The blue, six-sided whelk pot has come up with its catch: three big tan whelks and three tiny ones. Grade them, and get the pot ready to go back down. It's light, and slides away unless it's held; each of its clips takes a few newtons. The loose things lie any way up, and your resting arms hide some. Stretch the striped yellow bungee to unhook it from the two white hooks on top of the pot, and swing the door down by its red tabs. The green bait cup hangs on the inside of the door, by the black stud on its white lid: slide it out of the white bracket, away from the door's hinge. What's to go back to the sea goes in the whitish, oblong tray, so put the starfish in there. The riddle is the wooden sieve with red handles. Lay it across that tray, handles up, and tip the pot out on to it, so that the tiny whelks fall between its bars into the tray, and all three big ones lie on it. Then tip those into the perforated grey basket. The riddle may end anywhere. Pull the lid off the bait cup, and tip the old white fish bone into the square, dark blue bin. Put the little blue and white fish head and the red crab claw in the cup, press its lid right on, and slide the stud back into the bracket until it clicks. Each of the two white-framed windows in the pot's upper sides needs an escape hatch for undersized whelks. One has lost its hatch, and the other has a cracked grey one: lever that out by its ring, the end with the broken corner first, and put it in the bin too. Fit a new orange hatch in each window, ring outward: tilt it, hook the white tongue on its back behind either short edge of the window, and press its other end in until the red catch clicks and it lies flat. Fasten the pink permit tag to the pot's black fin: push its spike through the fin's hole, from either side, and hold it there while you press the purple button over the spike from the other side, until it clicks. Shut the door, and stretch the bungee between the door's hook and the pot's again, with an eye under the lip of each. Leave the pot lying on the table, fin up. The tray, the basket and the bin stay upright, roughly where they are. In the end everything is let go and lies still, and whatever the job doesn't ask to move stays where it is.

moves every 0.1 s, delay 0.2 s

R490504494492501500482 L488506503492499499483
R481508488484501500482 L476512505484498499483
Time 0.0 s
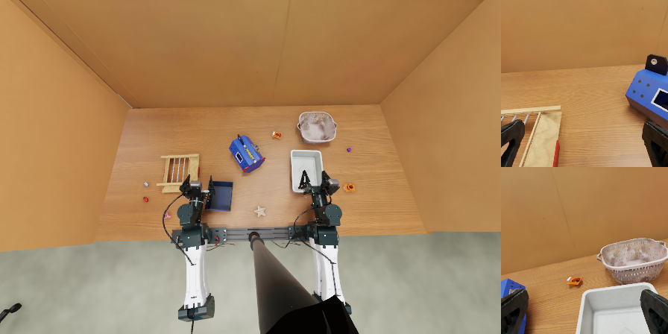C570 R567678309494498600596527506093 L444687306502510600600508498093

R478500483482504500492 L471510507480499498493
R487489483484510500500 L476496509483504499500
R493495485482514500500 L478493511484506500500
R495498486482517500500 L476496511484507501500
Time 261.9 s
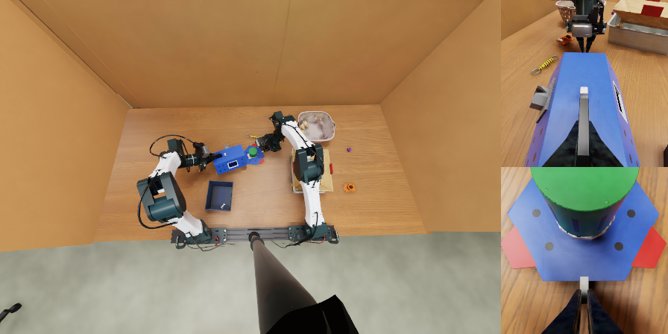C570 R519728355456588485467499594007 L460698334588537531534498406006

R500503499499500500495
R500503500500500500507
R500503500
R500503499
R500503499
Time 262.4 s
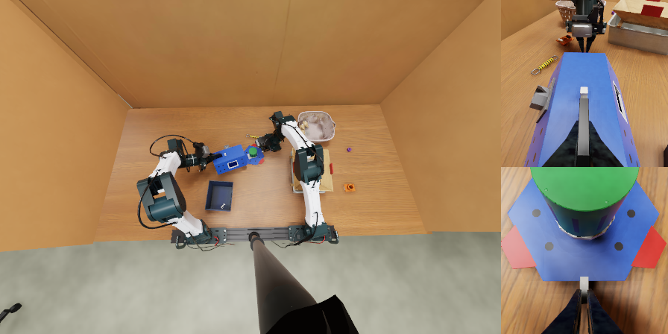C570 R519728355456588485467499594007 L460698334588537531534499406006

R500502499
R500502499
R500502499
R500502499
R500502499
R500502499
R500502499
R500502499
R500502499
R499492498498500501500
R497482497497499502500
R493473498497499504500
R490464498498499507500
R485458499499499510500
R480454497499500512500
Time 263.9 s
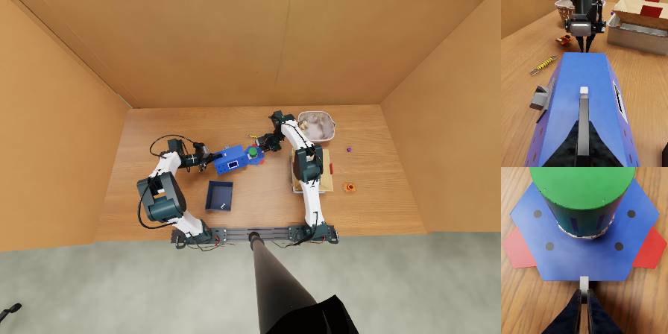C570 R519725354457588482466503594007 L460698334588536531534498406006

R475453496499500514500
R471453494498500515500
R465450492498500516500
R462452490498500517500
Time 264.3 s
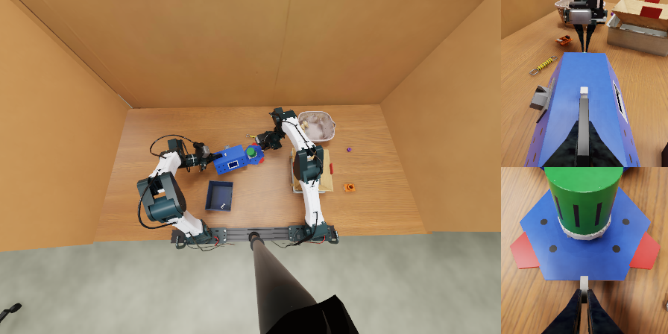C570 R517718354454586480466503594007 L460698334588536531534498406006

R457454487497499517500
R452452484496499519500
R446452481496499520500
R444456479495499520500
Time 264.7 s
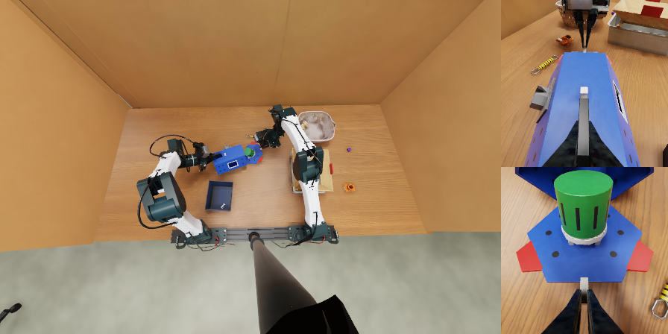C570 R513713354450585481467502594007 L460698334588537532534498406006

R438455475494499521500 L502500499
R440456474494498521500 L503500499
R444458473493497520500 L504500499
R442461470492496521500 L506500499
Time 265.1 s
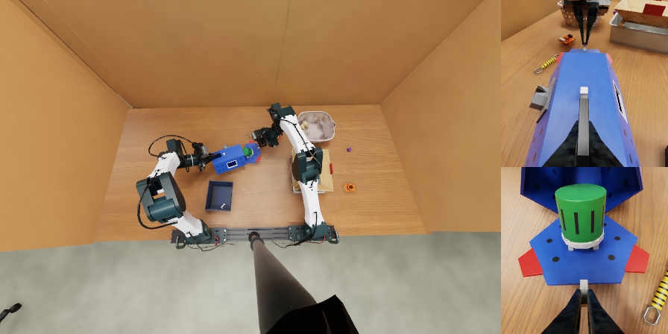C570 R510711354448584482469501595007 L458698334587537533535500406006

R445465471493496520500 L506500498
R441466469492496520500 L506500498
R440467467492495520500 L507500498
R444471467491495518500 L508500498498502499494
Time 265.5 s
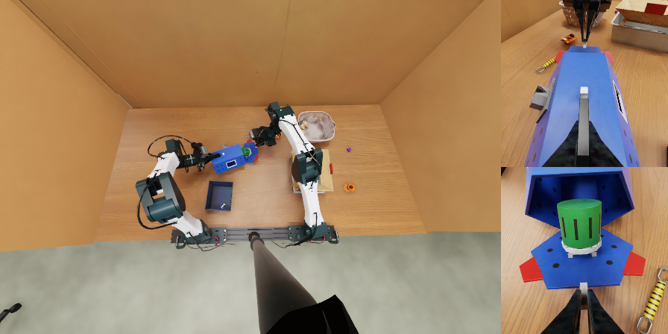C570 R506707354444581484471499596008 L458698334587537533536500407006

R447476467491494517500 L509500498498503499494
R452482469490495515500 L509500498498503499494
R456486470490495513500 L509500498499503499494
R461490472491495510500 L509500498
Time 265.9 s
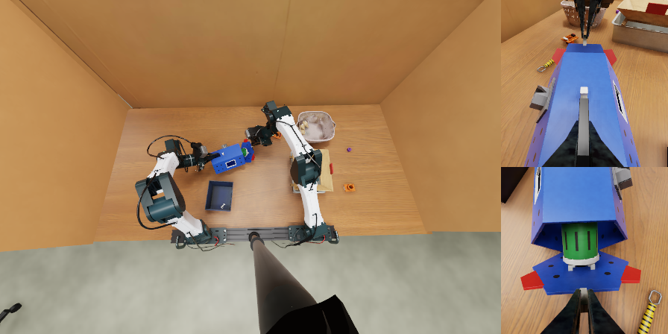C570 R499702352438576483470496595008 L457698335587537534536500407006

R465493474491496508500 L508500498
R468495475492496507500 L509500497499502498494
R472498477492497505500 L509500498499502498494
R478499479493497504500 L509500497498502498494
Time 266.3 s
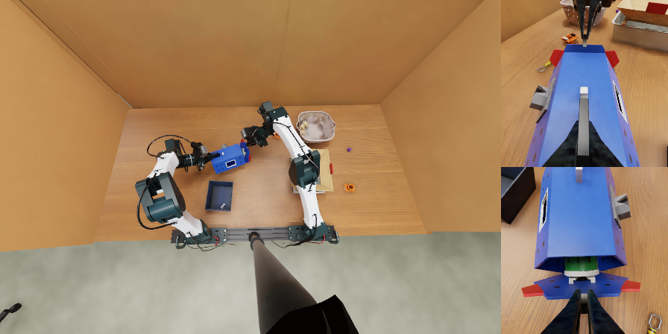C570 R493700349433571480468496595008 L457698335587537533536500407006

R484501481493497502500 L509500497498502498494
R488502483494497501500 L509500497498502498494
R490503485494498500500 L508500497499502498494
R491503486495498500500 L507500497498502498494
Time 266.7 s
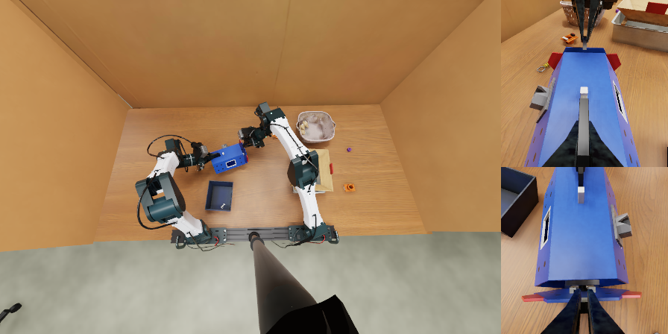C570 R490699347431569479468497595007 L458698335587537533536500407006

R493504487495498500500 L507500497
R494504489496498499500 L505500498
R497504492497499499500 L504501498
R499504495 L502500498
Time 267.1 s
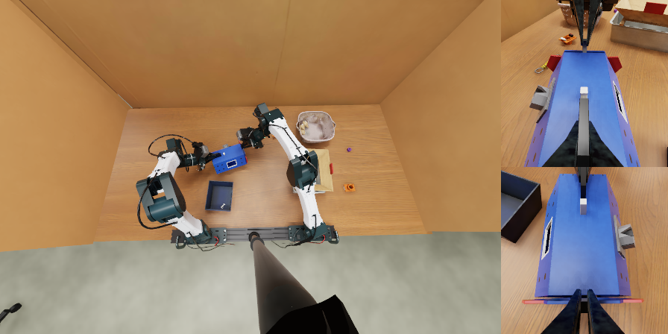C570 R488699346430568477466498594007 L459698335587537532534500406006

R499504495 L502500498
R499504495 L502500499
R499504495 L502500499
R499504495 L502500499
R499504495 L502500499
R499504495 L502500499
R499504495 L502500499
R499504495 L502500499
R499504495 L502500499
R499504495498499499537 L502500499
R499504495498499499537 L502500499
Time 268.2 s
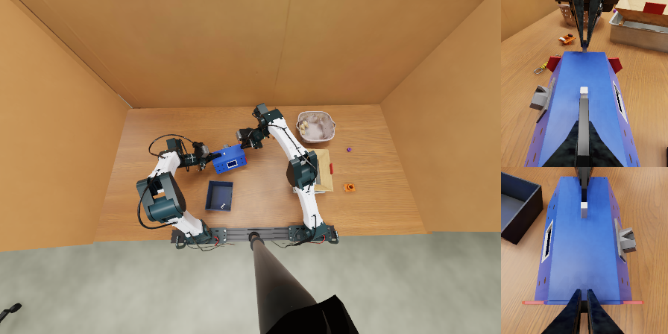C570 R488699346430568477467498594007 L459698335587537532534500406006

R500501498499500499519
R504498504 L493499501
R506498505 L493499501
R505498505 L494499501
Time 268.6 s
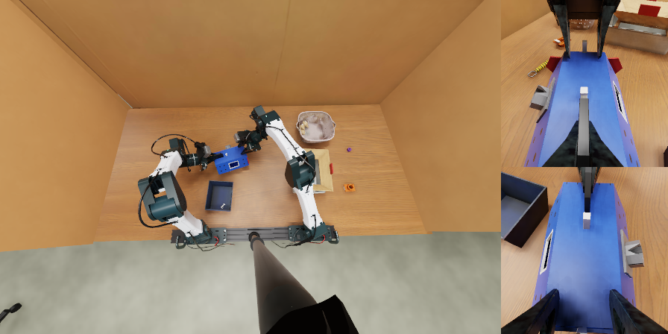C570 R486700343431568473465501594043 L461698334588537529532499405006

R505495505 L495499501
R503493505502501500500 L496499501
R502488507503501501500 L496500501
R502483508504501501500 L497500501
R502477508504501501500 L498500501
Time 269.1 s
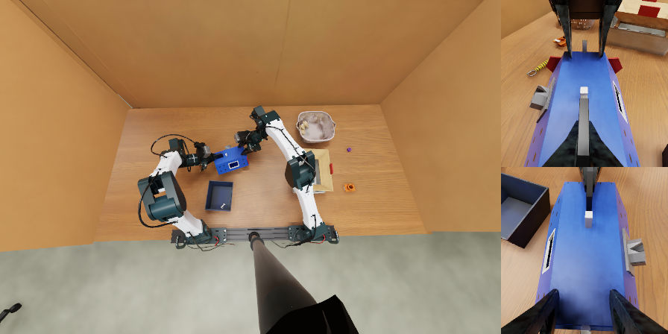C570 R486700342432568472465503594043 L461698334588536530532498405006

R502475509504501502500
R506474511504501502500
R511474512504501502500
R510481513505500502500
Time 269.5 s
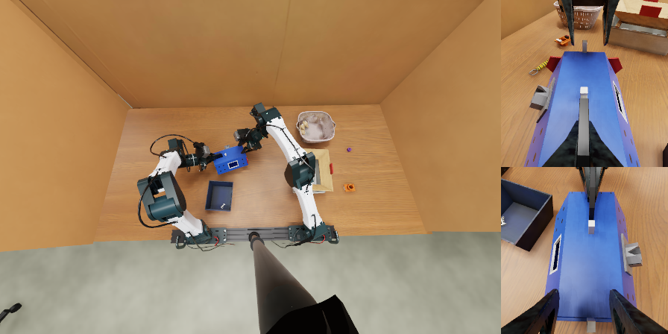C570 R487693342432568472465505594043 L460698334588536530533498406006

R506487512506500503500
R502493509506499503500
R501494506505499502500
R501494505504500502500
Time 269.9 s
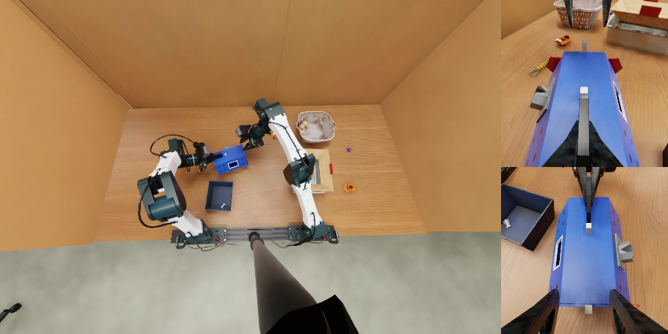C570 R489690344432568473466504594043 L460698334588536530533498406006

R501494506505500502500
R502495504503500501500
R503495502
R502495502
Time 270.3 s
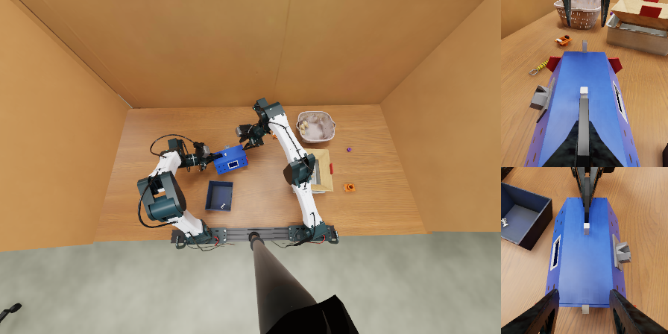C570 R489690344431568474466502594043 L460698334588536530533498406006

R501496502
R500497500
R500498500
hold
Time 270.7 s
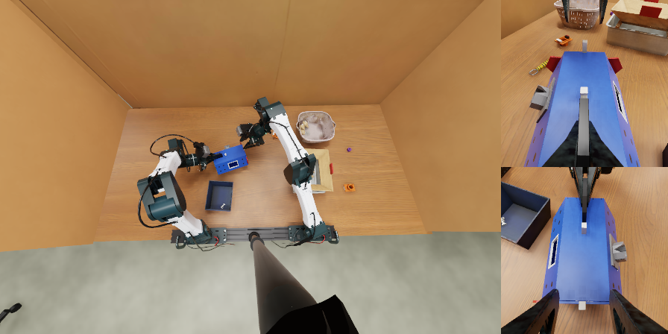C570 R489689345431568475466500594043 L460698334588536530533498406006

hold
R512486510501507502492
R525473521501515504492
R531468529503520503500
R529463531506522502500
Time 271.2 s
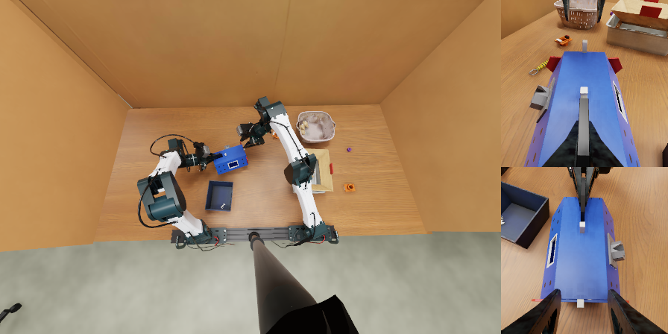C570 R492689348430568479470499595036 L460698334588536530533498406006

R516471517504515501500
R509493515501513497500
R506512521501513494500
R507521523500513493500
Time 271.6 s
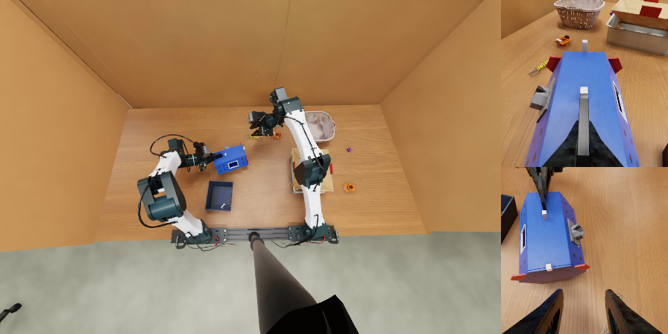C570 R500681360426567500490488599036 L460698334588536530533498406006

R509528520497512493500
R512535519495512493500
R514543520494512494500
R517552519491512494500
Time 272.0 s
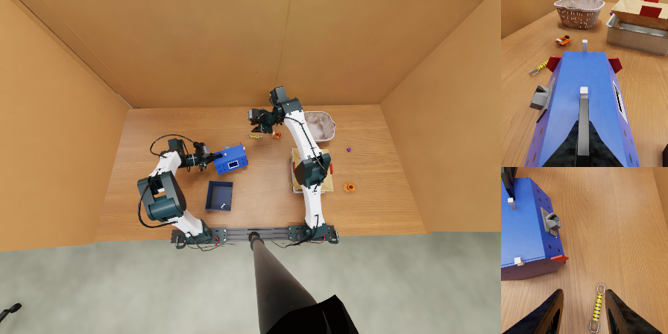C570 R502686368430570511499484599036 L460698334588536530533498406006

R518558515489511494500
R518558513488510495500
R519556510488509496500
R519552508489509497500
